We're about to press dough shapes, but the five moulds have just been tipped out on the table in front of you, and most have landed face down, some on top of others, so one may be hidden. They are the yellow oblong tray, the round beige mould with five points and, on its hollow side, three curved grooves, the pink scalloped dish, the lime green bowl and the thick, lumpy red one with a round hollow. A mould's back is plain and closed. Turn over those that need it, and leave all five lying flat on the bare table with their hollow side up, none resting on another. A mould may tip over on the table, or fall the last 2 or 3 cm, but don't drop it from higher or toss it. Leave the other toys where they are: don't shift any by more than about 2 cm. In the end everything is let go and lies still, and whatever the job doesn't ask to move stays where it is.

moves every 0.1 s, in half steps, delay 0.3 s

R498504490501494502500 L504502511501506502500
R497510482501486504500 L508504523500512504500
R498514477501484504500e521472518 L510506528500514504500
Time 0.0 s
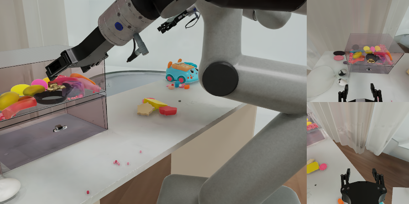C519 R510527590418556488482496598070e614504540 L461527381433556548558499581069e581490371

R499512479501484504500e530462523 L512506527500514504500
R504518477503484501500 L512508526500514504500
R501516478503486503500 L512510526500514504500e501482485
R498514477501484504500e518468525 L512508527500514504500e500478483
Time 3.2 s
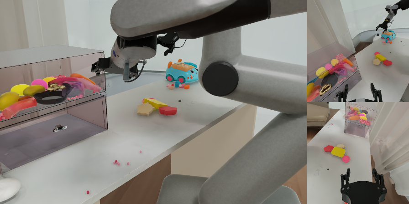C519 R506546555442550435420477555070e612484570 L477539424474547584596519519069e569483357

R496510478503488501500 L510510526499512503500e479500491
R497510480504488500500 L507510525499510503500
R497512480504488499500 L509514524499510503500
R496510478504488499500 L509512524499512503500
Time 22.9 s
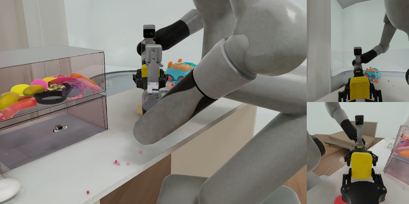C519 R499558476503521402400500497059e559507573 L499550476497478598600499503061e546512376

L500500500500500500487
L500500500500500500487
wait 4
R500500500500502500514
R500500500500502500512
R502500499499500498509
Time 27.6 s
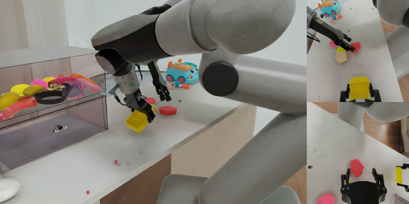C519 R513578488535584459472467410069e535497575 L494578453521582554576521438058e530500362

R504504500510478515500e467482493 L498502501483510511490e463496505
R501504504513478517500 L493504494481510511490
R503504501511478517500 L494506496481510511490
R506504498511478517500 L496504500483510511490
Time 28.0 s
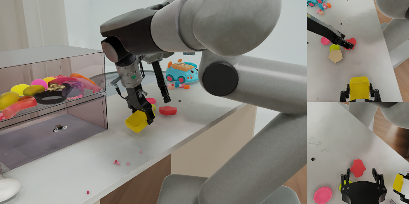C519 R514580488528592472493473404069e531496573 L493580452517591538569517429058e525501364

R504502500505488509500e475484495 L499500503491506505490e467492504
R504502499505488509500e470480494 L499502503491504505490e463488503
R496504508512482515500 L490506491483506511490
R504502499505486509500 L496502500489506506490
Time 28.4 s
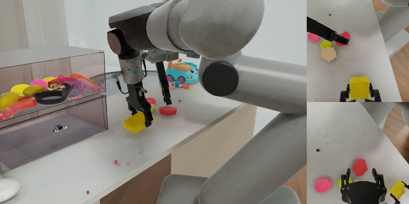C519 R515581488522596481507479402069e528495571 L493581451513596526563512424058e521502366

R504502499505488509500 L499502503491506505490
R501504504509484514500e469482486 L496506495486506507490e462494512
R504502499505488509500e465476487 L499502503491504505490e458486507
R499502503506486511500 L491500499490506508490
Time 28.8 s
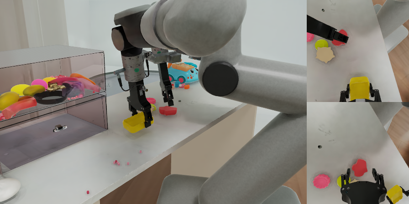C519 R515582489515598489519486403069e523493569 L492582450508598516559508420058e515501368

R500504504509482514500 L493504494486508507490
R504502500505488509500 L498502501491504505490
R504502499505490509500e470482481 L497504499491504505490e464488513
R503506501509484514500e462478473 L498506494488506507490e454486519
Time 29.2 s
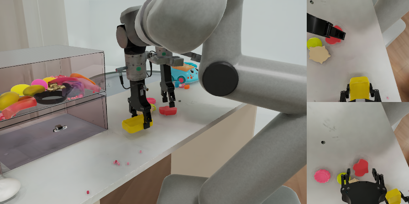C519 R515582489508599494528492404069e519490567 L492583449505600508556504417058e510500370

R498502501506486511500 L490502497492506507490
L494500500
Re492492496
Re492492496
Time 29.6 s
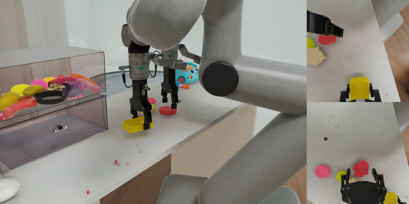C519 R516583489501600500538499407069e514488563 L492584449500600500553500415058e504499373

hold
hold
hold
R501504502 L500504500
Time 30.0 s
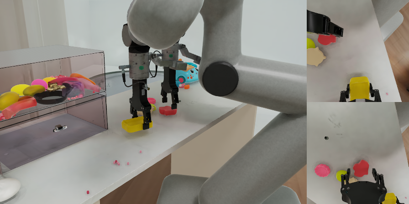C519 R516583489500600500538500408069e513488563 L492584449500600500552500415058e504499373

R501506502 L500506500
R501508502 L500508500
R501508502e478480487 L501506502e472482506
R503508501502498499500e475476484 L503506501e464478507
R493506505 L490502497496500501490
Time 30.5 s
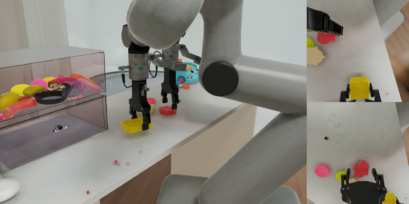C519 R516584489500600500538500408069e512487562 L491585449500600500553500415058e503499373

R496508501 L495504498
R498506501 L499504503
R500508500e486486490 L503506501e480484503
R500510500e482484487 L503506501e474480503
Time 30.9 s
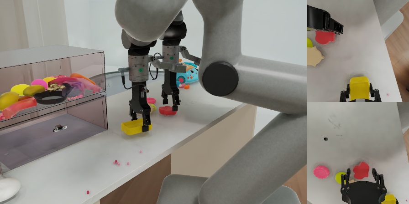C519 R516585490501600501539500408069e510485560 L491586449500600499553499415058e498496374

R494508502 L493504498
R497506503 L497504499
R498506501 L500504500
R498508501 L501506502e481486505
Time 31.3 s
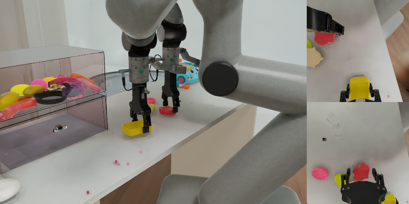C519 R517587489501600501539500408069e508484559 L491587449500600499553499415058e496494375

R500510500e490490491 L503506503e477482506
R501508502e488488490 L496502500
R494504502 L498502501
R496502501 L501502502
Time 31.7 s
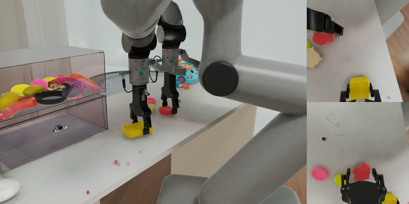C519 R517588489501600500539500408069e508483558 L491588449500600499553499415058e494493376

R498502501500500500469 L501502502502498499514e489490504
R498502501500500500469 L503502501502498499512e488490502
R498502501501500502480 L497500499499500503509
R498500501501500502491
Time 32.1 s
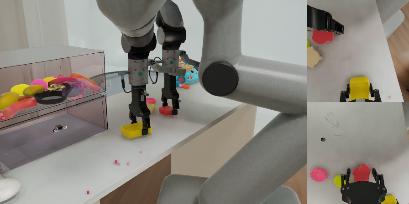C519 R516589489501600500539500408059e507483557 L492589449501600500553499415059e493492377

R501500502500498500491 L505500502
R501500502500498500491
hold
hold
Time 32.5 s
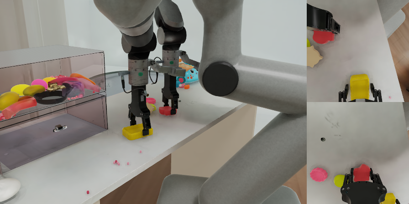C519 R516589490500600501539500408048e506482557 L491588449500600499553499415068e492491377

hold
hold
hold
R500490500 L500490500
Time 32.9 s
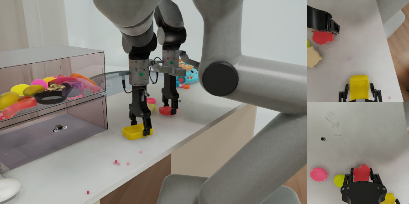C519 R516589490500600500540500408048e506482557 L491588449500600499553499415068e491491377

R500480500 L500480500
R499464496 L497466499
R497454497 L495456498
R491464486485504493490 L496464501514492497500e499464468
R486478480470506488490 L500478504527484492500e520462446
R482484485469510486490 L498484494529482491500
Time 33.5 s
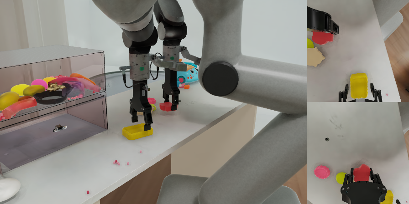C519 R517584490501600501540501408048e506480559 L492583449500600499553499415068e491489375

R482484485470510483490 L502484495529482491500
R479484484469508486490 L504484494529480491500
R480484486469508486490 L505486496530480489500
R482484485471508485490 L505488496528482490500
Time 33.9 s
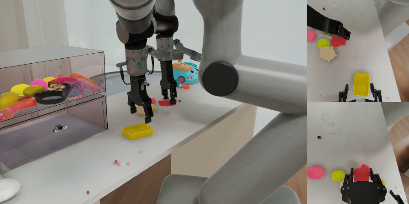C519 R516579486510598481535479409048e510476567 L492578451505598519562512422068e495483366

R479486484472508487490 L502488495527482492500
R483486483471508485490 L504488494529482491500
R484486485473508484490 L504488494528482490500
R484486485474508486490 L504490494526482490500
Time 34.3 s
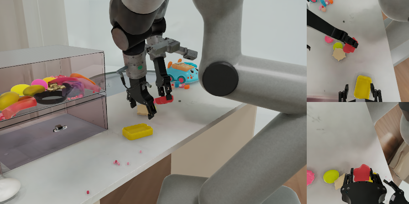C519 R512575481520588456527452416048e516474574 L493574453507589545574525437068e504477356

R486486484474508486490 L504488494526482490500
R486486484473508484490 L506490493528482490500
R485488482473508484490 L504490494528482490500
R485488482474506486490 L507492495526482490500
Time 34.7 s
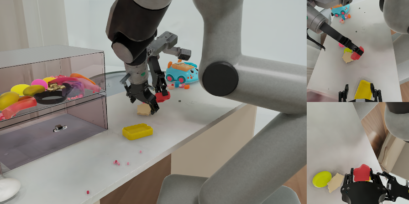C519 R510572478527574438516433427048e519476576 L495570454506576565583532454068e510472352

R487486481474506486490 L508490497526482490500
R487486481474506486490e509534490 L509490497528482490500
R489486481475506486490e508536486 L509492497528484490500e520514497
R488486479475506486490 L512492498526484488500e519518499
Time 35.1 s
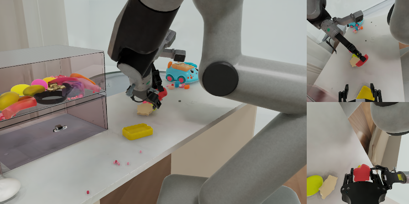C519 R507568474531557423505419442048e520481575 L495566455501559581590535473068e513471350

R488486479474506488490 L509490501528482490500
R486486480476506488490 L509490501528484490500
R488486479476506488490 L511492500528484490500
R487486477476506488490 L511490500528484490500
